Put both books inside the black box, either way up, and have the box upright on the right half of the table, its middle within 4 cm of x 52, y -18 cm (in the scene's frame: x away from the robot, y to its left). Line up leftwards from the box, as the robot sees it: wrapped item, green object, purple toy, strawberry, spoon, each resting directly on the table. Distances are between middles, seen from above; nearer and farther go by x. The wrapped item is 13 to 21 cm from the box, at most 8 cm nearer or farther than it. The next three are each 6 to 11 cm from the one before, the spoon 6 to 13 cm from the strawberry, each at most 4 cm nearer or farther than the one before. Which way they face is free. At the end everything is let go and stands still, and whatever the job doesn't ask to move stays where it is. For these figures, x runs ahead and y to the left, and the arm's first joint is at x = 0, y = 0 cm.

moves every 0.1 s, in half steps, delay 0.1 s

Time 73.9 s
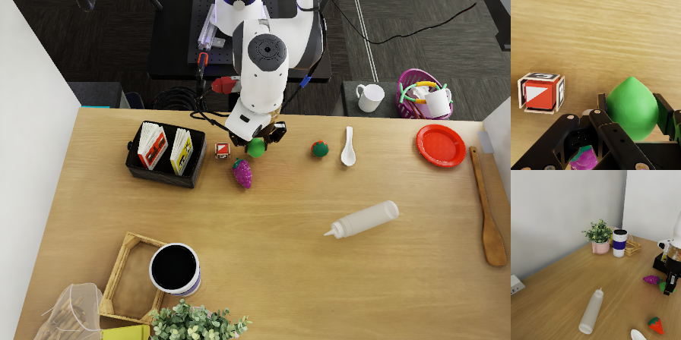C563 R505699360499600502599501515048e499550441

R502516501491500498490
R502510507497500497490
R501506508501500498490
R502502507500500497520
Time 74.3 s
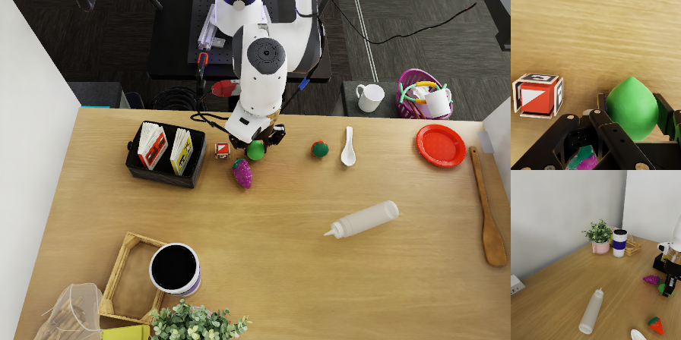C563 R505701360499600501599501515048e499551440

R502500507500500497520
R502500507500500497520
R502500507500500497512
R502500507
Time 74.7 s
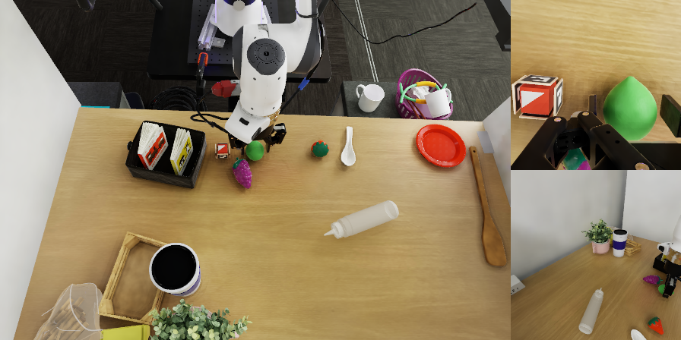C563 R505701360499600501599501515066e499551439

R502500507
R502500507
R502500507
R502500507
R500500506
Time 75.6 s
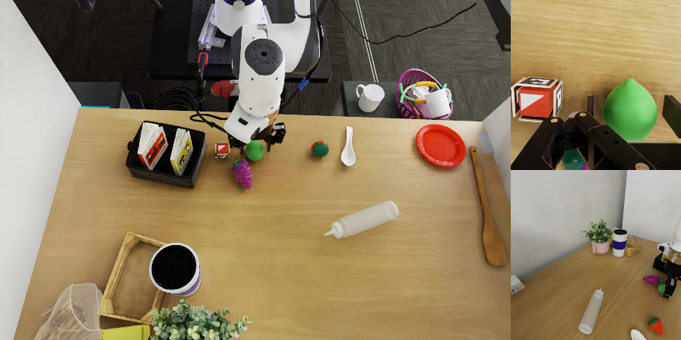C563 R505702361500600502599500515068e498551439

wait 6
R501496498
R501496498
R500496497
hold
hold
hold
hold
R500482503500500500500
R499468507503500503500
R501434508
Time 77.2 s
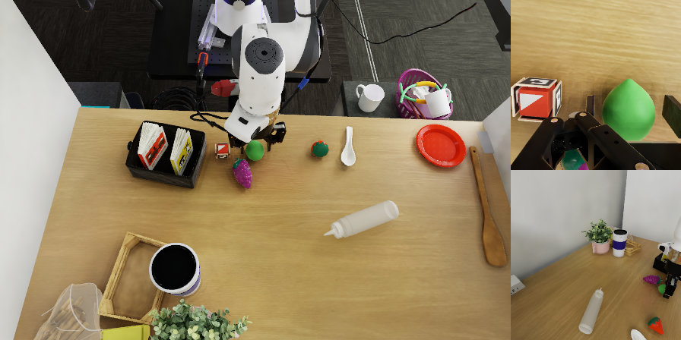C563 R506701361500600501599500515068e498550441

R498404512506500502500
R493380502506498502500
R487368494506494502500
R473386464503488503504
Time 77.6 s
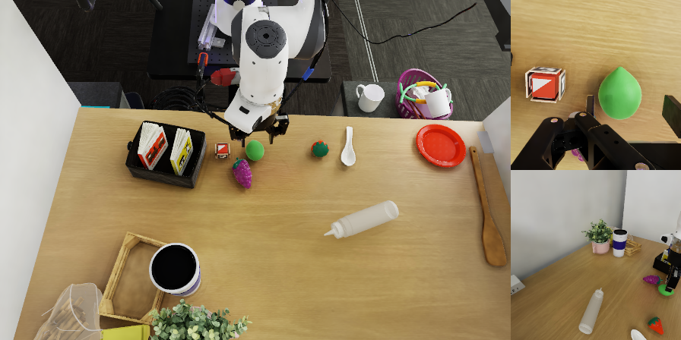C563 R506689361501600502599499515068e497546448

R458410435499480504500
R449462418496478505508
R447508408496476505500
R456550426499480504507
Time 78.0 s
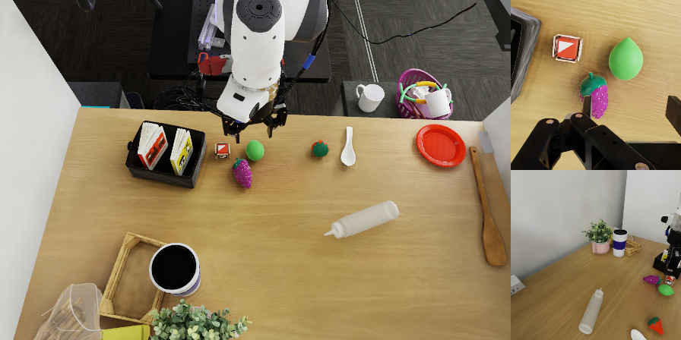C563 R502674353502600498597499523075e495543453

R468576439502486504500
R482572456505492504500
R492556469509496505500
R495534475507498504500
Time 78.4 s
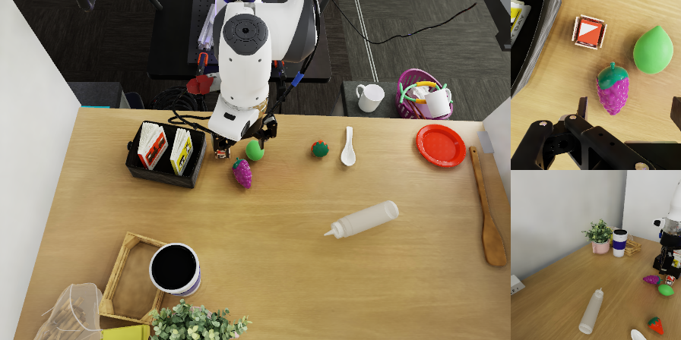C563 R498681348501600498596500530081e494547446

R497518476505498504500
R496510480
R497508485
R496508486
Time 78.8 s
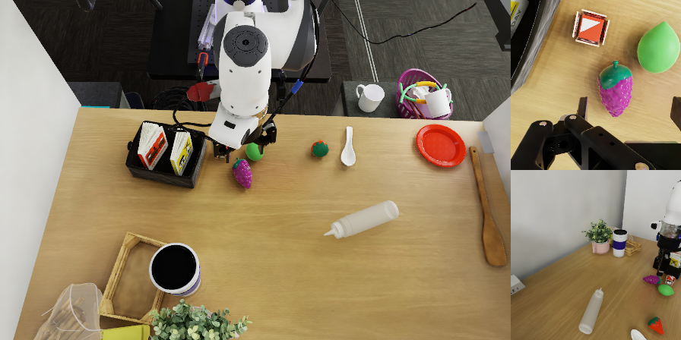C563 R498683346501600499595500530081e495548443

R496510489
R496510489
R496510489
R496510489
R496510489
R495510490
R496508492
R497504495
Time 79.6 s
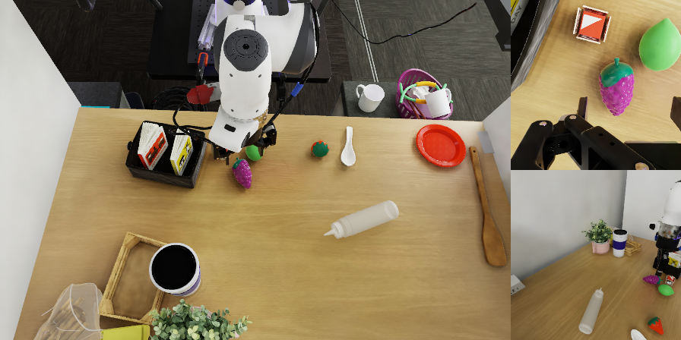C563 R498684345501600500595500530081e495549442

R496500499
R497498500
R496498502
R496498502
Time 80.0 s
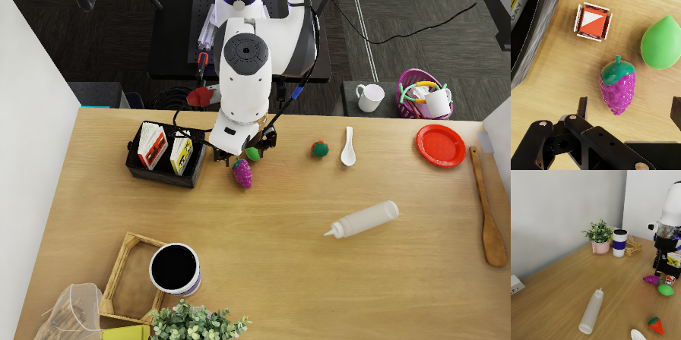C563 R498685344500600500595500530081e495550441

R496498502
R496498502
R496500502
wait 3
R500514500
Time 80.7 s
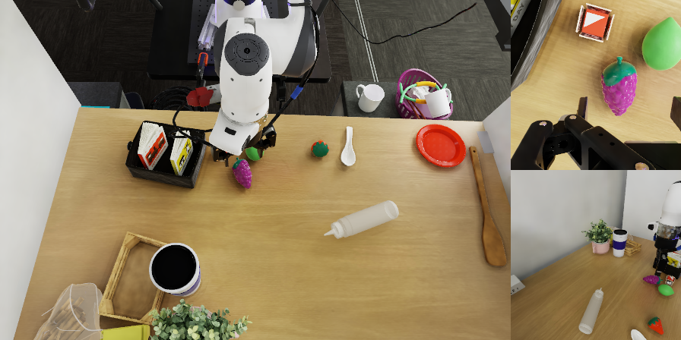C563 R498685345500600501595500531081e495550441

R498526499497500500500
R498556496494496500500
R498580490493490499500
R498588490493490499500
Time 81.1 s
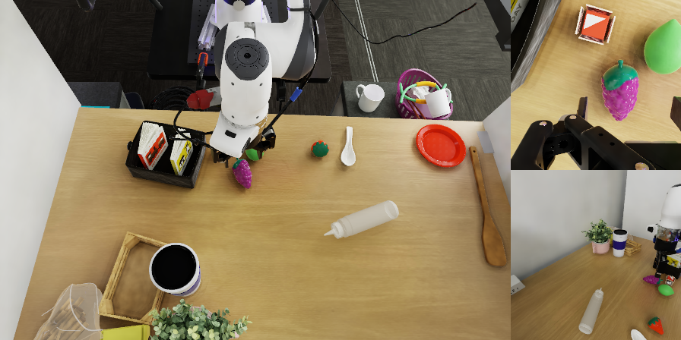C563 R497688345499600501595500532081e495551439

R500588494493494499500
R501562496497498497460
R501536498501498498460
R502514494500500497460
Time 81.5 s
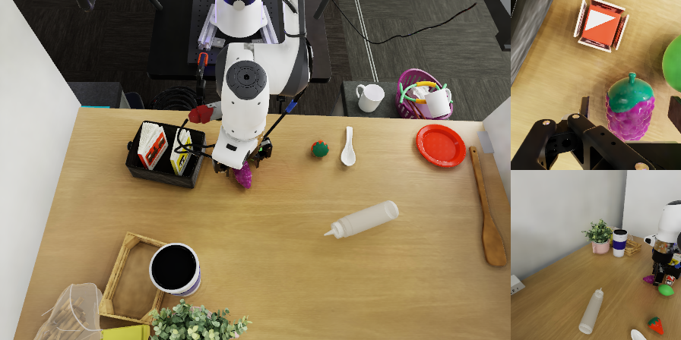C563 R497700345498600501594501535072e496556432

R503502490497500497460
R504498493497500497460
R504500495497500497460
R504484501500500497460
